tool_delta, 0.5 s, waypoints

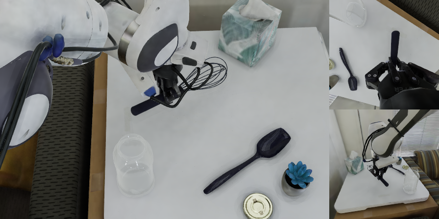R 3 931 683, 0 100 0, -47 0 88, 22. Camera 1002, 0 82 57, 100 0 0

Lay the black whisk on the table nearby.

R477507546501499479479
